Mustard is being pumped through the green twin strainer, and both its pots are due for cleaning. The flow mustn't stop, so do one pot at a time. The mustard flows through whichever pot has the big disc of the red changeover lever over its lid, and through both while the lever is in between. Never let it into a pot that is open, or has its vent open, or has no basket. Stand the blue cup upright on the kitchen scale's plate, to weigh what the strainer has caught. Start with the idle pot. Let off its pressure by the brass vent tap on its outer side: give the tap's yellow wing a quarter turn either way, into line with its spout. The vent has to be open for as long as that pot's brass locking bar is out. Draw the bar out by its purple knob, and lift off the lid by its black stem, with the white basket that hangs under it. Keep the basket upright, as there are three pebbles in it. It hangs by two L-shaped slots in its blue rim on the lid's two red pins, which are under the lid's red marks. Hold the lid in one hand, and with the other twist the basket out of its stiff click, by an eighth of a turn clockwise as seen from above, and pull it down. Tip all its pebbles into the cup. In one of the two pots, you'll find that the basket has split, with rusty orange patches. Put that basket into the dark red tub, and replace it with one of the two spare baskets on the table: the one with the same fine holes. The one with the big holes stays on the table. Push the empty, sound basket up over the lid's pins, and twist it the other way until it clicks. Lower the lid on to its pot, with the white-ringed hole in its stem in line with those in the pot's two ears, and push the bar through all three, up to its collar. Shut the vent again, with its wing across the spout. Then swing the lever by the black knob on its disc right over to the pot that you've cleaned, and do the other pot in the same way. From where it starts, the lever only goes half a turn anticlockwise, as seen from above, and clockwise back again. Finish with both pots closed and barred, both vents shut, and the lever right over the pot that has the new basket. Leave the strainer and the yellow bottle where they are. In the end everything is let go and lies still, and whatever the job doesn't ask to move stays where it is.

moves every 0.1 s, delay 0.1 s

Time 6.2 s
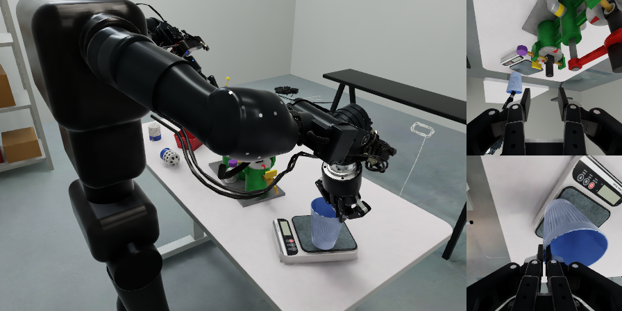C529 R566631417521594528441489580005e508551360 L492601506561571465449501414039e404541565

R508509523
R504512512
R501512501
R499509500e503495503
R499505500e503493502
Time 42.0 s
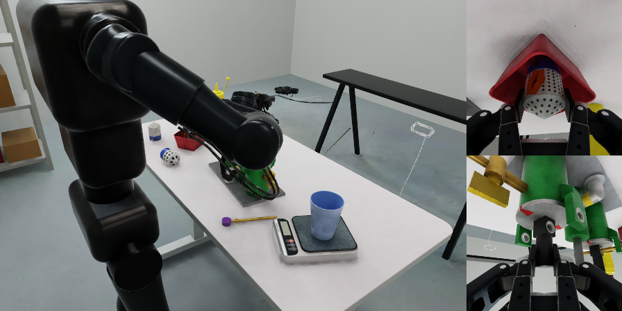C529 R524627493523570568405499532023e513571389 L461655577540591515534500406051e402543565

R500493500 L500501499500500501514
R500477500 L500495499500500500512
R501464500 L500489501
R502454502502501501490 L498476502
R501452502502502503490 L496466503500500501500
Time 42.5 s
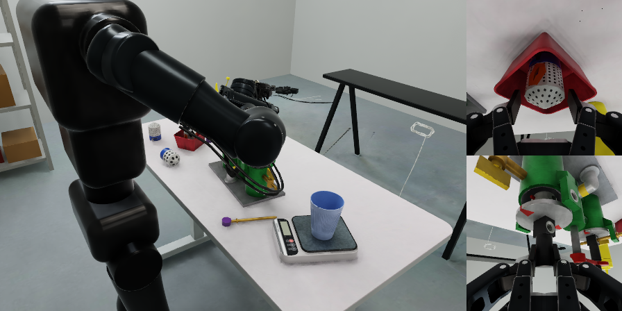C529 R523616493522571567406497533023e515569388 L461651576539591514534500406063e401540566

R497461502504505511490 L483468510499501505500
R492472503506507519490 L471475516498502509500
R490483501506510526490e505485493 L454488523497503514500
R490488501506512529490e506483492 L446497525496503516500
R493490500503513529490 L441502529496502517500
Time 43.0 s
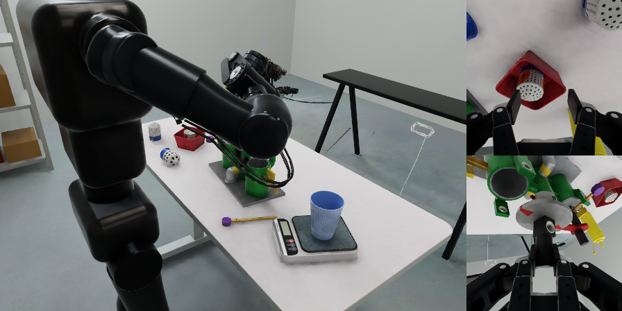C529 R517604494506570571417465542023e517564388 L446643581524597508529500404063e395531567

R490490500502513531490 L442502528495503517500
R490489501501512531490e504488497 L452507524497502514500
R489491501500512531490e505485497 L464512520498501511500
R491491501498512530490 L480515507498501506500
R490491501496511530490 L490513504
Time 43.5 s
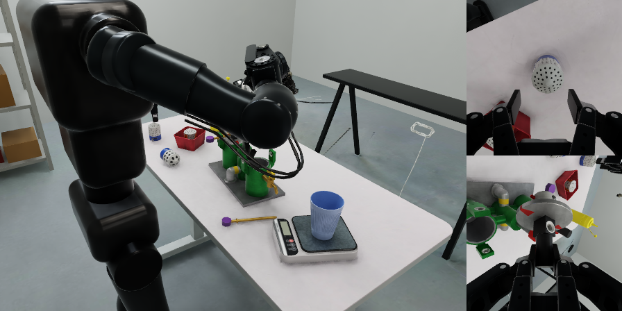C529 R509599494480566573466426557023e519558386 L422647592500600501524501403063e395531567

R489490501495510531490e506484504 L497507499
R489489502494510531490 L499503499
R492491501492509528490
R491491501491508528490
R494493501493506520490
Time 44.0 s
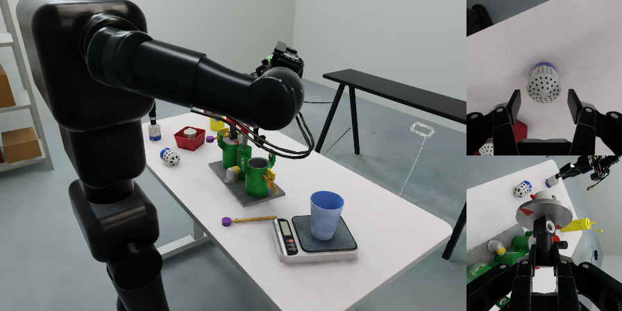C529 R502595494458558570515428568023e521552388 L421649592500600500524500403063e396533567

R499496501495504511490
R499497501498502505490
R501498501
R501497501
R501497501
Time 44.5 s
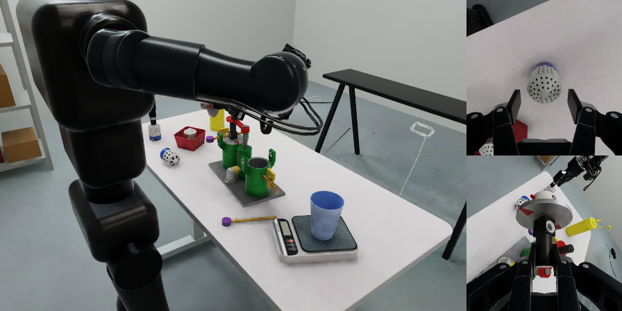C529 R501594494453556568529436572023e522546391 L421649592500600500524500403063e396533567

R500497501
R500498501
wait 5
Re502486503
Re503471506
R502501499e502464510
Re500463513
R503495502e498461516
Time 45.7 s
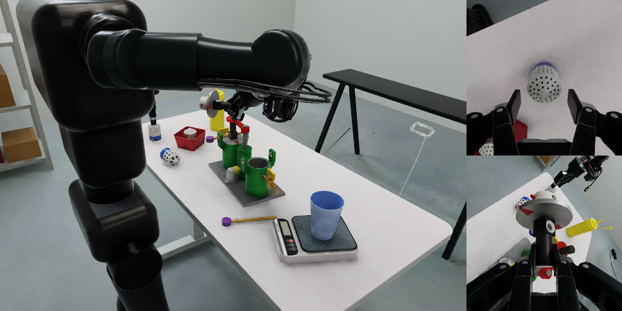C529 R500596493452556568529437572023e523538393 L421649592500600500524500403063e396533567

R504490504e496459519
R505491504503501499490e496467515
R506494502
R506496500
R505497500
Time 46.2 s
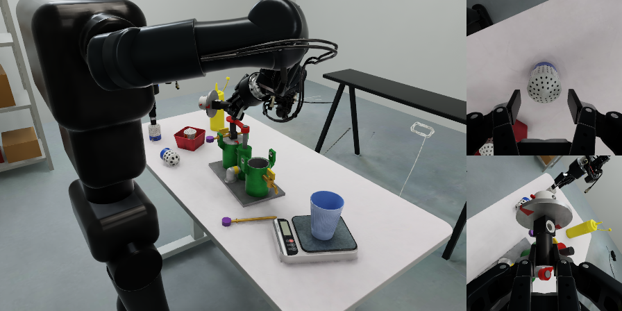C529 R500594494452556568527436572023e522529397 L421649592500600500524500403063e396533567

R503498500
R501501499
R501502499
R501501499
hold
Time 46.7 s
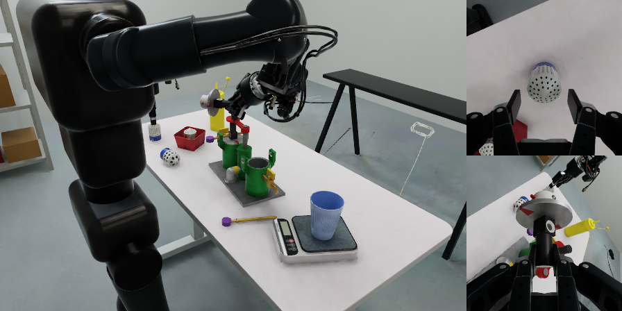C529 R501594494453555569528436571023e522526398 L421649592500600500524500403063e396533567

hold
hold
hold
hold
hold
L500505501500500501521
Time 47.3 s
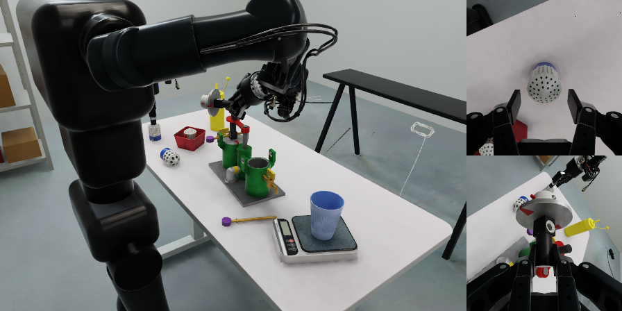C529 R501594494453555569528435571023e522526398 L421649592500600500524500403063e396535567

L500510501500500501521
L500521499499501500513
L500530498
L498528497
L498522496
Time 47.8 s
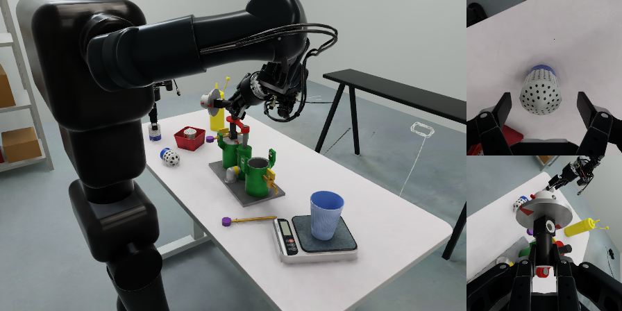C529 R501594494453555569528435571023e522526398 L421657593500600500524500403084e399540566

L500512498
L500505498
hold
hold
hold
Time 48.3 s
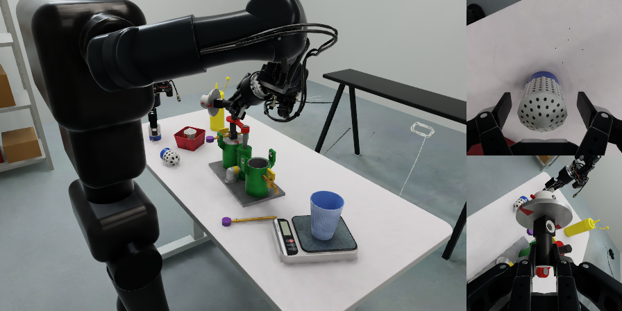C529 R501594494453555569528435571023e522526398 L421662592499600500524500403084e401545565

L501500500500500500460
L500500500500500500460
L500500500500500500460
L500500500500500500460
L500500500500500500460
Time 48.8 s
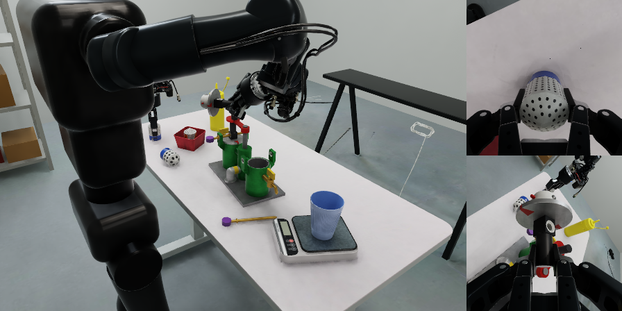C529 R501594494453555569528435571023e522526398 L421662592499600500524500403052e401545565

L500499500500500500460
L500487500500500500460
L500476500
L502461500500497498490
L505452496499494496490
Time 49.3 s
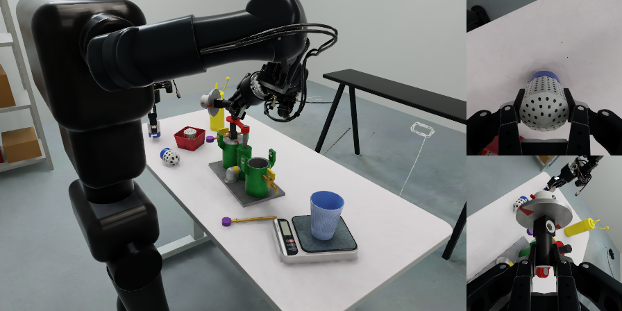C529 R501594494453555569528435571023e522526398 L421656591499600499524499403052e398539566

L513453482495483490490
L520458471491474485490
L523463459486467482490
L524466454483464480490
L524468451479464481490
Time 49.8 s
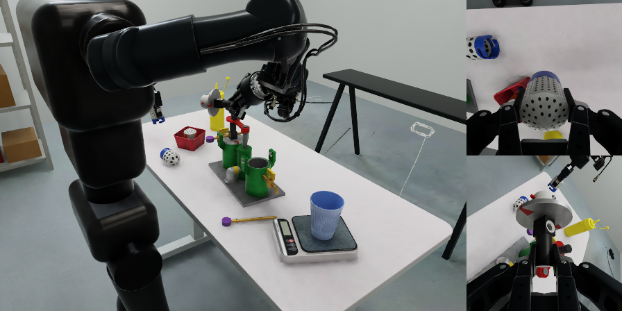C529 R501594494453555569528435571023e522526398 L432634574530594486562470427052e380525565

L522469452476465483490
L522470451472467485490
L522470450469469486490
L523470450466472487490
L522471449464474488490
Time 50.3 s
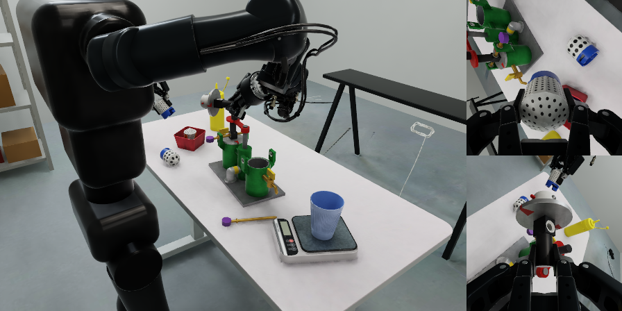C529 R501594494453555569528435571023e522526398 L446617549567568471571429498052e369523562

L522473448462478489490
L522473446460481490490
L523473444457485491490
L522473443456488491490e516536507
L523474445457492492490e516545504
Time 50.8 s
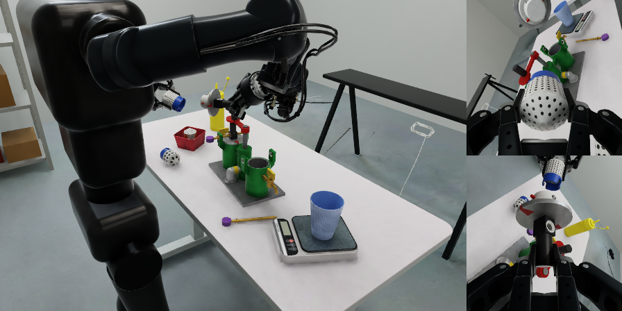C529 R501594494453555569528435571023e522526398 L460601524589527463546442568052e374532564

L522476446456494493490
L524483455467497494490
L526488464478499496490
L521494479490500498490e507527494
L515497487497501499490e496519494
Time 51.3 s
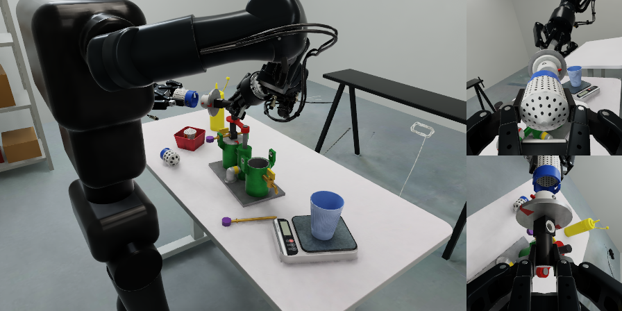C529 R501594494453555569528435571023e522526398 L472592505592499462537478590052e383549564

L505502497
L500502498
hold
hold
hold
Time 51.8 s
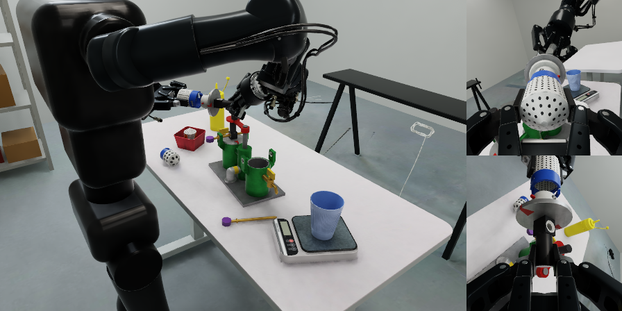C529 R501594494453555569528435571023e522526398 L473593504593500463537479591052e382553563

L500500499493500502490
L501500499487500505490
L500501498474500510490
L500500498464500513490e500502499
L501499497462501514490e499502499
L500499499462500514490
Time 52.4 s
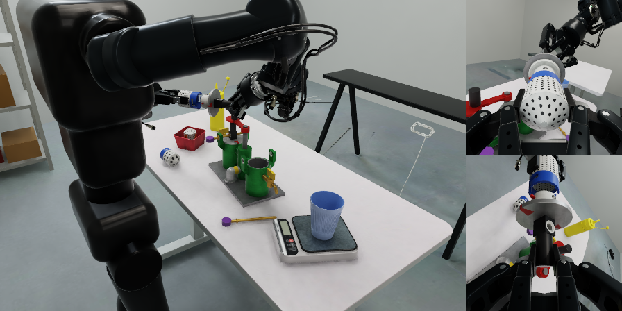C529 R501594494453555569528435571023e522526398 L474594504593500463535533588052e383554563

L500499499471500511490
L500499498481501507490
L500499498491501503490e492505497
Le491505497
L499502502
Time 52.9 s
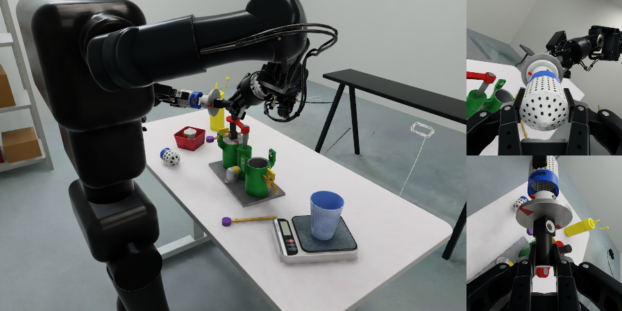C529 R501594494453555569528435571023e522526398 L474593503593498463530562573052e382554563

L499502501
hold
hold
L504500500502499499490
L509500499504499498490
L516498494503500498490
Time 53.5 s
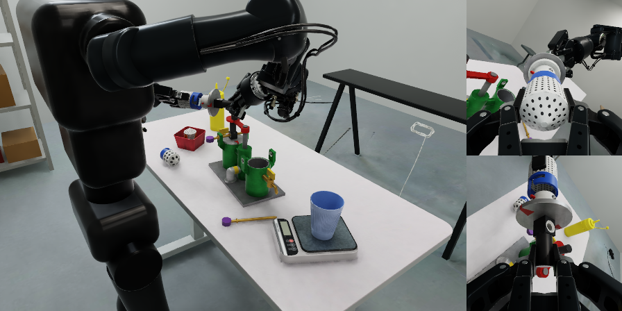C529 R501594494453555569528435571023e522526398 L475594503593499464529560574052e382555562

L521497491e508513496
L518497491e505513495
L512500494
L506500496
L503499498
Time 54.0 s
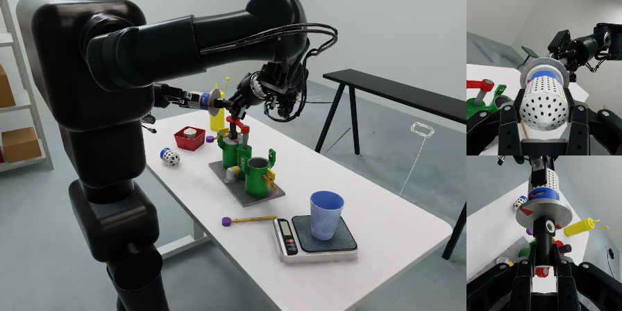C529 R502594494453555569528435571023e522526398 L482593501593499464530558576052e385560561

L502499498
L501499498
L501498499
L501498499
L501498499
L501498499
L501499499503500498490
L500499499507501497490
L500499499513501495490
L499499500517500493490
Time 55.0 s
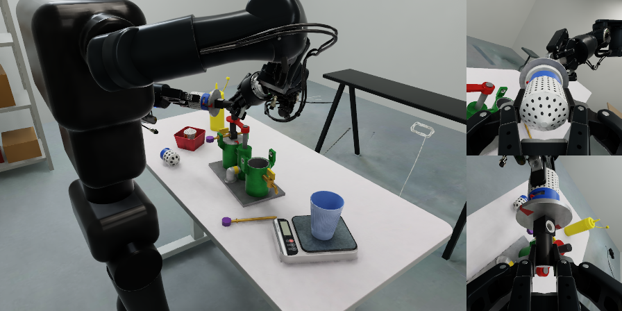C529 R502594494453555569528436571023e522526398 L482594500593499463533548581052e385560561

L499499500519500492490e494504498
L500499500519500492490e493505497
L500500500519499492490
L500500500520499492490
L500500499520500492490
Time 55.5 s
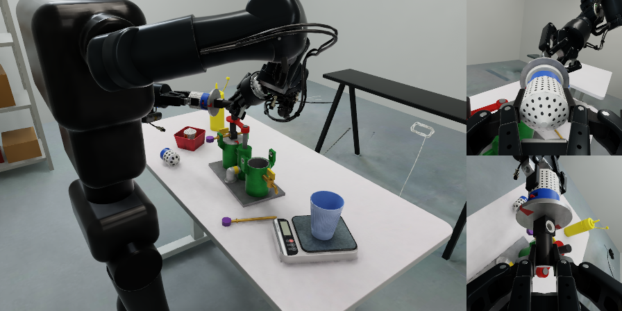C529 R501594494453555569528435571023e522526398 L482593501593499463537514592052e383561560

L500500499519500492490
L499500500517500493490
L498500501514500494490
L497500501508500497490
L496501502503500499490e490503497
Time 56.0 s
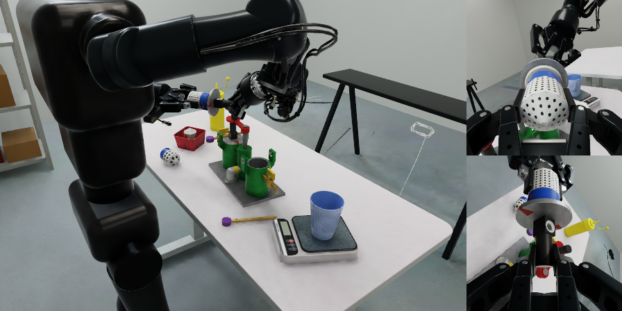C529 R501594494452555569528435571023e522526399 L481593501593498462537481591052e382561560

L497501501e491503497
R501502499 L498502501
R502502499 L499502500
hold
hold
L499501500500500500520
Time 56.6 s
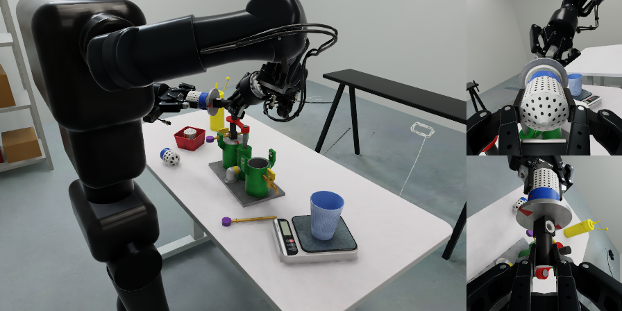C529 R501593494452555569528435571023e522526399 L481593501593498462537480591052e380562559

L498501500500500500520
L490501504500500500517
L482501508
R501499500502499496490 L474502514505499502500
R503499500503498491490 L470503518509499503500e470476501
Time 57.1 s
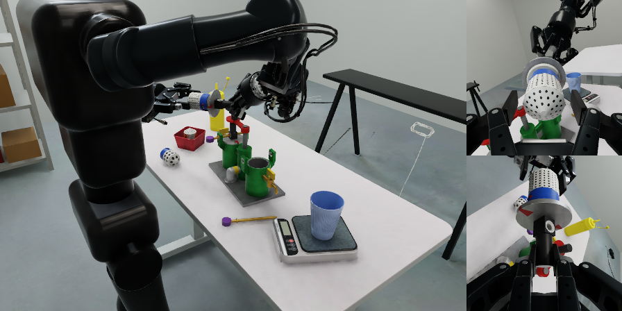C529 R502594494454556569526434571023e522525398 L474594504593499462537478590070e376557560

R507499500506495481490 L480507524520500504500e475471503
R511498501510492472490 L491511526529500506500
R513497501510490469490 L499508527535502507500
R513497500508490468490 L503505525537505507500
R514497500506489467490 L505505527537508507500
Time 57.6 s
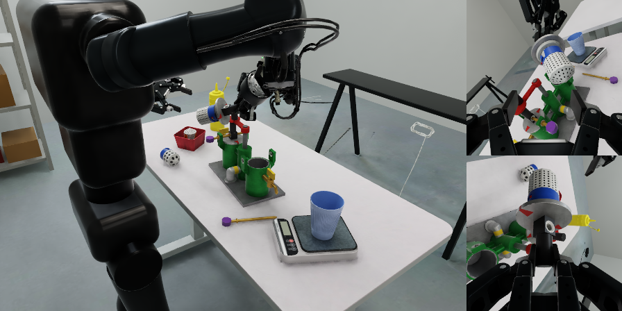C529 R508595494471564572487423563023e521522395 L469599515590526466543446572070e368545562

R513497500505488467490 L505504526537510507500
R513498500503488466490 L506504527536512507500
R512498500502488466490 L506503526535514508500
R513498500499487467490 L507504527534516509500
R513499500497487467490 L508503526532518509500
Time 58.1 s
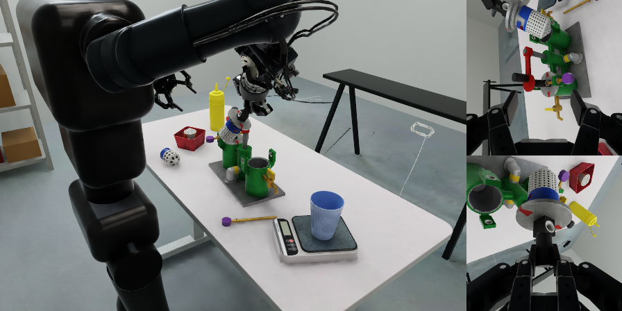C529 R517595493500570572428450548023e519516395 L469605529574563477567426509070e372535564

R513499500496487467490 L509503527530520510500
R511500500494487468490 L508503525529522511500
R509509500495490474490 L509504525528524511500
R506516501496492481490 L508505524526525513500
R501530499497496491490 L508506524523526515500
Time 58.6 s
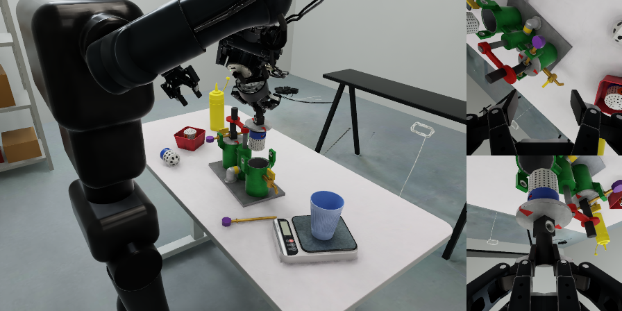C529 R524597493521569569407494535023e517513401 L470609542552585489573450453070e382531566

R498537500499499498490 L509505523522528515500
R498541499 L511503525520528515500
R499540499 L512500524518527514500
R499530500 L510500517513519510500
R499520500 L507500509508513507500
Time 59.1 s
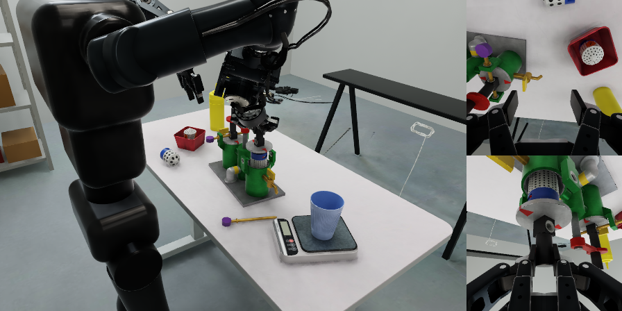C529 R523616493523570568406499533023e520522409 L472613555522597504548492412070e402523565

R500508501 L504500503504506504500e515489494
R500502500 L502500501e509490496
L503497500
L503498500
hold
